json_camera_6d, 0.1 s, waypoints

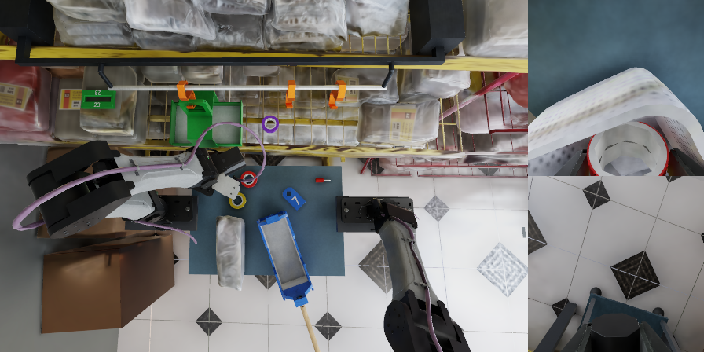R 178 566 605, 11 37 92, -95 32 -2, 22. L -168 3 815, -14 5 99, -43 90 -11, 40. Camera 775, -2 -13 -99
{"right": {"position": [0.178, 0.566, 0.605], "rotation": [0.302, 0.871, -0.388, -0.947, 0.320, -0.019], "gripper": 0.022}, "left": {"position": [-0.168, 0.003, 0.815], "rotation": [0.893, 0.437, 0.108, -0.426, 0.898, -0.109], "gripper": 0.040}}

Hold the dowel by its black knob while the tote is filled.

{"right": {"position": [0.177, 0.567, 0.605], "rotation": [0.305, 0.867, -0.393, -0.946, 0.322, -0.025], "gripper": 0.020}, "left": {"position": [-0.169, 0.002, 0.807], "rotation": [0.893, 0.437, 0.107, -0.426, 0.898, -0.110], "gripper": 0.039}}
